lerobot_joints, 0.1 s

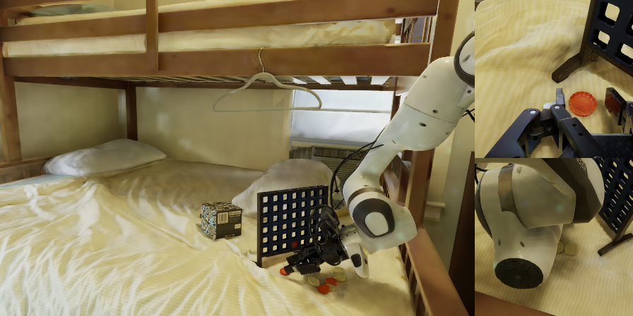R joints -25 37 9 -121 120 140 19, 632 -58 110, 73 42 -54, 50 -87 -1, 48. Camera 189 596 572, 71 -68 -19, -69 -72 4
{"j1.pos": -24.5, "j2.pos": 37.3, "j3.pos": 9.3, "j4.pos": -121.1, "j5.pos": 119.6, "j6.pos": 139.7, "j7.pos": 19.5, "grip.pos": 54}

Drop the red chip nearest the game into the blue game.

{"j1.pos": -23.3, "j2.pos": 39.4, "j3.pos": 9.2, "j4.pos": -118.8, "j5.pos": 120.2, "j6.pos": 141.7, "j7.pos": 19.1, "grip.pos": 53}
